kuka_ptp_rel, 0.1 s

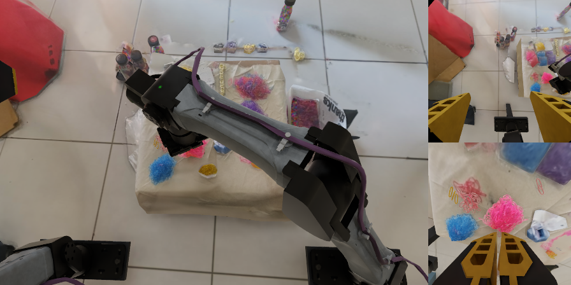R joints 55 138 123 -75 0 30, 267 74 49, 0 0 -100, 43 -90 0, 3. L joints 13 76 98 -82 5 12, 274 356 312, 50 2 -87, 0 -100 -2, 93. Camera 89 1 610, 31 2 -95, 2 -100 -1

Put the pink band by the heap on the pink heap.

R: PTP_REL {A1 0.05, A2 0.40, A3 0.22, A4 -0.11, A5 0.10, A6 0.05}
R: GRIP(0.0)
L: GRIP(93.0)
